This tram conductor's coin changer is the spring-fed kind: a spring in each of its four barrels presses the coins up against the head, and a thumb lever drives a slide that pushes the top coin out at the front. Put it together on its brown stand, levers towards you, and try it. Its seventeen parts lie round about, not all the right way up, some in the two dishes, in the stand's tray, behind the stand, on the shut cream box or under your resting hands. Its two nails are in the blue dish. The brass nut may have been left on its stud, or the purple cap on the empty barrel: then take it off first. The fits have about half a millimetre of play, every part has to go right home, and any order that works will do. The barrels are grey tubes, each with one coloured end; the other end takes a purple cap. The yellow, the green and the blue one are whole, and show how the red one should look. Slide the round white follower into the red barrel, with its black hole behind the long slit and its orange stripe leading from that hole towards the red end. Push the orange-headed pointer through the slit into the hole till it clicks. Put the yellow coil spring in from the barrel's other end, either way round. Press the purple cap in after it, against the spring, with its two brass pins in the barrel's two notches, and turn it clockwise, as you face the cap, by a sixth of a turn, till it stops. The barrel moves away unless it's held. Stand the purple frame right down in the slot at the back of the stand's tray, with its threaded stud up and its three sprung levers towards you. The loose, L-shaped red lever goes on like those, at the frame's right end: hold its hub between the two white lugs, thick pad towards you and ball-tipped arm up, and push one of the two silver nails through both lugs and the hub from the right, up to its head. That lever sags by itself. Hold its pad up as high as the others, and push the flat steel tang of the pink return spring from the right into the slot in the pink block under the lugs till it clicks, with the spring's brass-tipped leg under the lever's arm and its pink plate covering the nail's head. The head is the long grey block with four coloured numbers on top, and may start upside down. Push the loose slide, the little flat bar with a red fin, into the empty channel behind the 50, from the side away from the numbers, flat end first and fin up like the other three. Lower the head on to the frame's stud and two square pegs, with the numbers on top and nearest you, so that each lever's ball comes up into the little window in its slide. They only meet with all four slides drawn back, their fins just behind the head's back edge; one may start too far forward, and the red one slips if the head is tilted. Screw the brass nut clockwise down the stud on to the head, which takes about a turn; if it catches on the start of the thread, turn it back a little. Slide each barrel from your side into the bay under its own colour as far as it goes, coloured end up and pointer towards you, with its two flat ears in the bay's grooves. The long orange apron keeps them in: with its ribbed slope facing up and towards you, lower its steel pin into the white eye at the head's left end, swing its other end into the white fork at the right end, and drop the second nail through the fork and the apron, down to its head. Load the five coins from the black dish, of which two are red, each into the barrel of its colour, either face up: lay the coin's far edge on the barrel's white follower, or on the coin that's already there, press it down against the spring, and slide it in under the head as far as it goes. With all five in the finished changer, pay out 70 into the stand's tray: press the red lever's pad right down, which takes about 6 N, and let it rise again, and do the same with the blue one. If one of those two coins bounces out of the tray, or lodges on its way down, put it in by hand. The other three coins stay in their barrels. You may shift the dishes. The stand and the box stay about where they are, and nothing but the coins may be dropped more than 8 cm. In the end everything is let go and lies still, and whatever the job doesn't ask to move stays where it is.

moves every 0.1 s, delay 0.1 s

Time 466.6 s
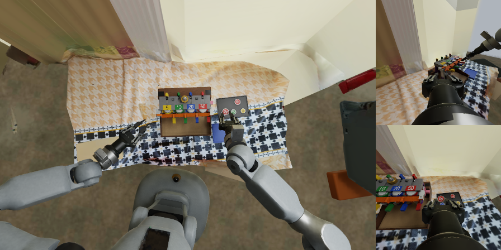C584 R540735288499573568600500502031e606672175 L455724278565534568573500431023e338639205

R477462474499498500490
R472475477499498500490
R468486479498499500490
R464494481497499500490
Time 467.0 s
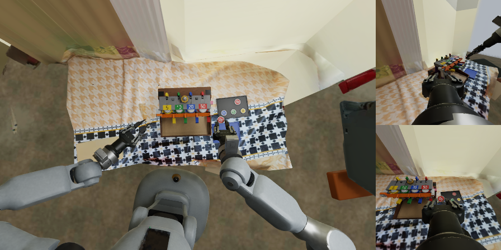C584 R530725278499575566600500502031e606670177 L455724278565534568573500431023e338639205

R465496484498498500490e492500526
R469498500497498501490e490496532
R476498516497499500490
R485498528
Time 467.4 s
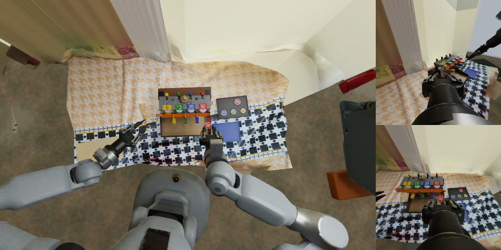C584 R518724276498578562600500504031e601671188 L455724278565534568573500431023e338639205

R489500528499500499490
R494500522e493484524
R496499516499500500490e498478519
R500499509
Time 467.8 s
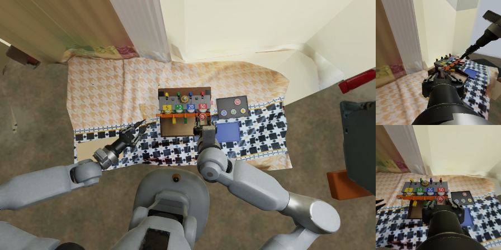C584 R514725285498579561600500504031e597670197 L455724278565534568573500431023e338639205

R501499504
hold
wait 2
R500502504
R501504506502500501490
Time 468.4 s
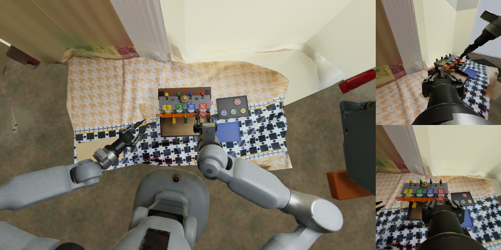C584 R514725286498579561600500504031e597667198 L455724278565534568573500431023e338639205

R501504506503500501490
R501506504503500500490e503492500
R501504505505500500490e503492501
R502501506506500499490
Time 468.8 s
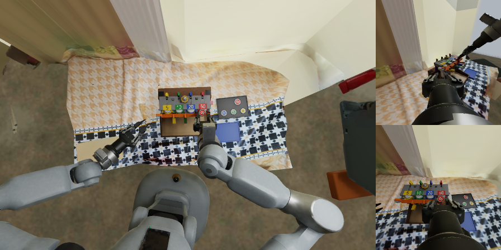C584 R514726289497575566600500505031e598667198 L455724278565534568573500431023e338639205

R501501503504500500490
R500500503505500501490
R500500505507500500490
R500500504506500500490
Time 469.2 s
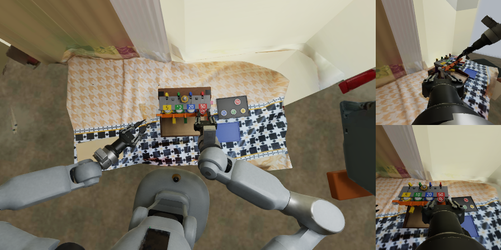C584 R514726291497570572600500504031e598667197 L455724278565534568573500431023e338639205

hold
hold
hold
hold
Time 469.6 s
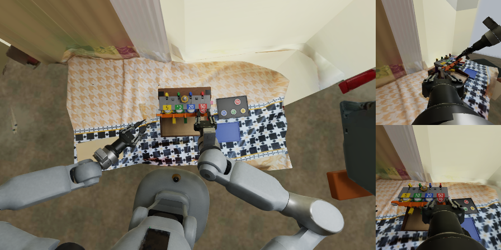C584 R514726291497568573600500504031e598668196 L455724278565534568573500431023e338639205

R500499500500500500514
R500500500500500500507
R499500500500500500505
hold
hold
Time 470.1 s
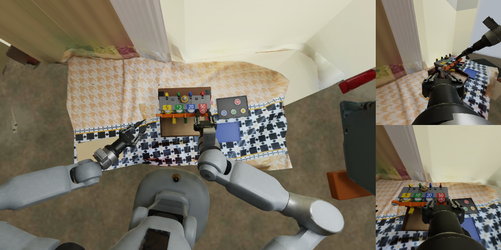C584 R514726291497568573600500505037e599668195 L455724278565534568573500431023e338639205

hold
R500500494
R500500489
R500501489
R500502490
R501502490
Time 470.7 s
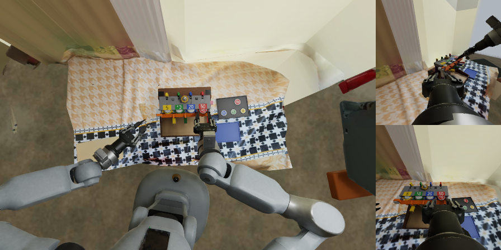C584 R514726288497568574600500504037e599668194 L455724278565534568573500431023e338639205

R500502491
R500502492
R500501493
R501502495499500500462
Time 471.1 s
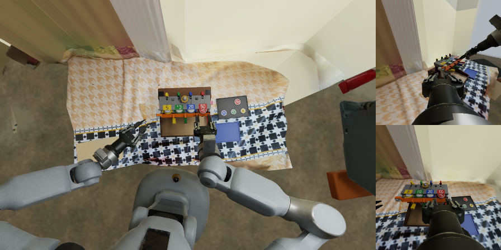C584 R514726285497568574600500504037e600668193 L455724278565534568573500431023e338639205

R501502498499500500462
R501503499499500500474
R500502500500500500493
R500503501
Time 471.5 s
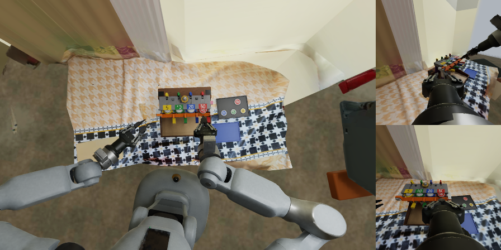C584 R514726285497568573600500504000e600668193 L455724278565534568573500431023e338639205

R500504502
R500503501
hold
hold
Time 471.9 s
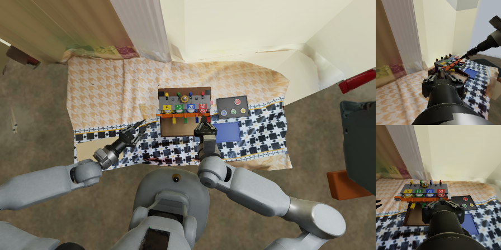C584 R514726285497568574600500504000e600668193 L455724278565534568573500431023e338639205

hold
R500502502
R501502504
R501501505
R500500506
R499499507
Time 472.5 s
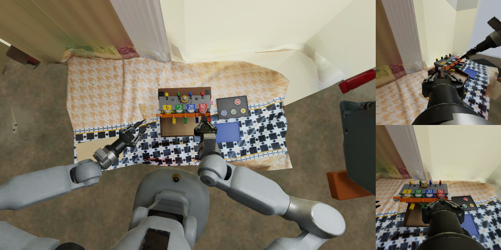C584 R514727287497568573600500504000e600668194 L455724278565534568573500431023e338639205

R499499507
R500498505
R500498503
R500498502
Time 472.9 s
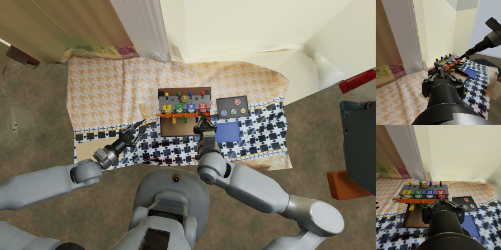C584 R514727288497568573600500504000e599668194 L455724278565534568573500431023e338639205

R500499502
R500499502
R500499502
R500499502
R500499502
R500499502
R500499502
R500499502
R500499502
R500499502
R500499502
R501495500
R501492498
R501493496
R500497495
R500500494
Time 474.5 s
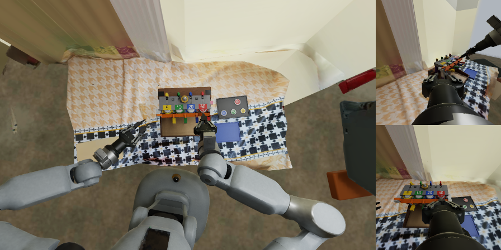C584 R514726287497568573600500504000e600668194 L455724278565534568573500431023e338639205

R501501493
R501503496
R501504499
R500503500
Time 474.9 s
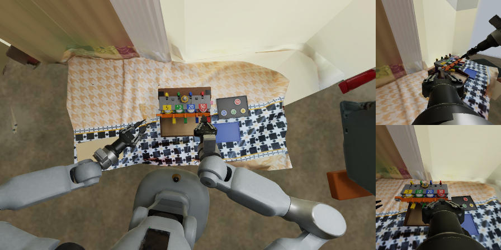C584 R514726286496568573600500504000e600668193 L455724278565534568573500431023e338639205

hold
hold
hold
R500501502
R500501504
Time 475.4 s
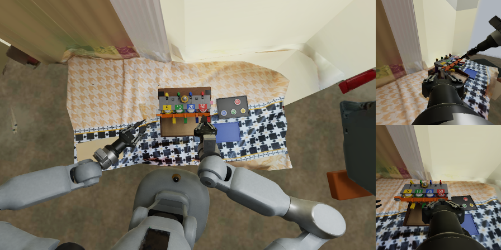C584 R514727286497568573600500504000e600668193 L455724278565534568573500431023e338639205

R500501505
R500500506
R500499506
R500499506
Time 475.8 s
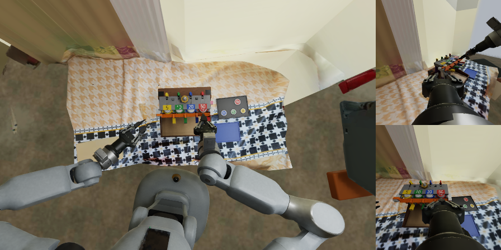C584 R514727288497568573600500504000e599668194 L455724278565534568573500431023e338639205

R500498504
R500498503
R500498502
R500498502
R500499502
R500499502
R500499502
R500498502
R500499502
R500499502
R500499502
R500499502
R500499502
R500495500
R500492498
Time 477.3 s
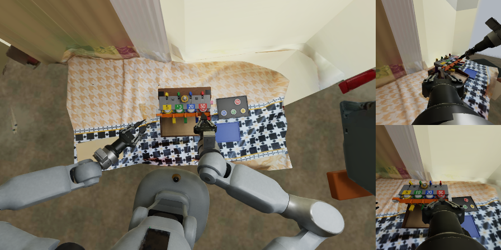C584 R514727288497568573600500504000e599668194 L455724278565534568573500431023e338639205

R500493496
R501497495
R501499494
R501500493
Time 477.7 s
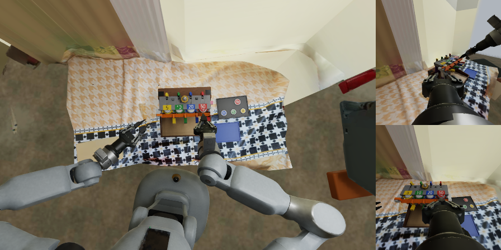C584 R514726287497568573600500504000e600668194 L455724278565534568573500431023e338639205

R500502496
R500504499
R501503500
hold
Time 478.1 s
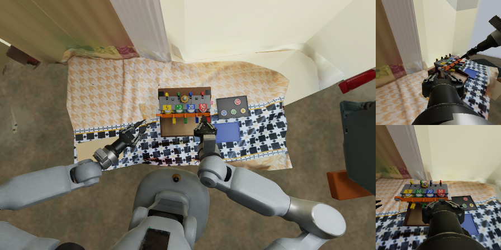C584 R514727286497568573600500504000e600668193 L455724278565534568573500431023e338639205

hold
hold
R500501503
R500501505
R499500505
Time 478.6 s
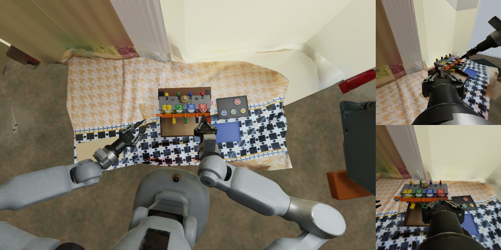C584 R514727287497568573600500504000e600668193 L455724278565534568573500431023e338639205

R499499505
R500499506
R501499506
R500498504
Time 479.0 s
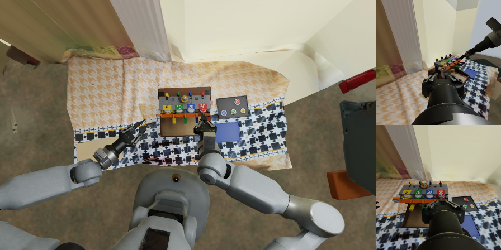C584 R514728288497568573600500504000e599668194 L455724278565534568573500431023e338639205

R500498503
R500498503
R500498502
R500498502
R500498502
R500498502
R500498502
R500498502
R500498502
R500499502
R500499502
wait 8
R501499499
R501498497
R500497497
R501496497
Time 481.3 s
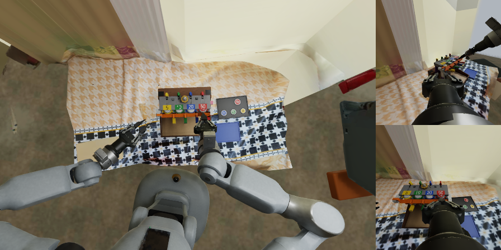C584 R514727288497568573600500504000e599668194 L455724278565534568573500431023e338639205

R500497498
R501499498
hold
hold
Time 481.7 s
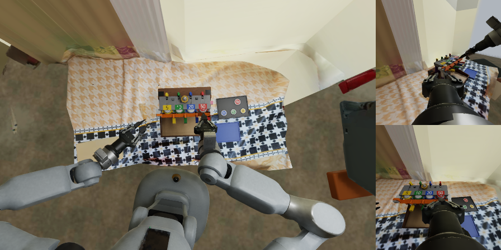C584 R515726288497568573600500504000e599668194 L455724278565534568573500431023e338639205

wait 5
R499501501
R499501502
R499501503
R499501505
R499500504
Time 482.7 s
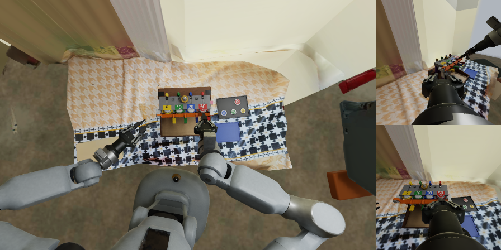C584 R514727288497568573600500504000e599668194 L455724278565534568573500431023e338639205

hold
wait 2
R500494493
R500489484
R506487486500500500540
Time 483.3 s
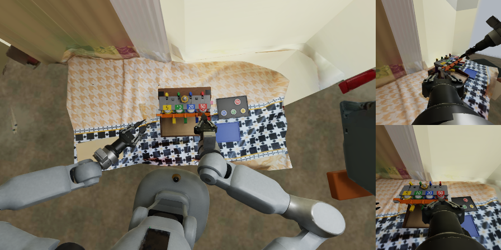C584 R515725286497568573600500504000e600667193 L455724278565534568573500431023e338639205

R512488493499500500540
R531492507499501500537
R544496517500501500518
R558499524500503499507
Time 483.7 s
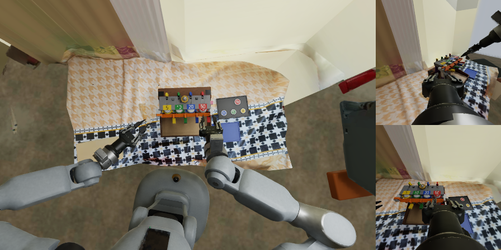C584 R524722287496569572600501505042e605663186 L455724278565534568573500431023e338639205

R559499525
R554500523499503499500e508494480
R548503519499503499500e505496486
R538522516
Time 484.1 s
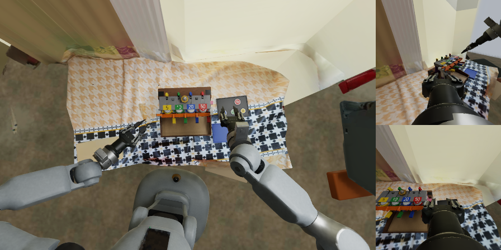C584 R544722297498570572600500503044e609660179 L455724278565534568573500431023e338639205

R536540513499502500500
R530558507497502500500
R526563506
R519561504
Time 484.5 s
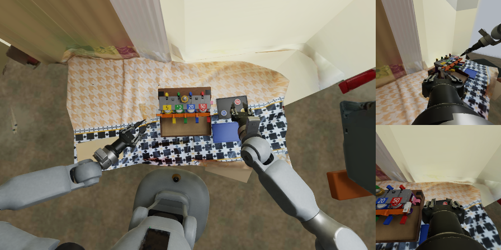C584 R556740302499569572600500501044e608663178 L455724278565534568573500431023e338639205

R518556502
R514544502e492521503
R512538501e493520502
R507525502
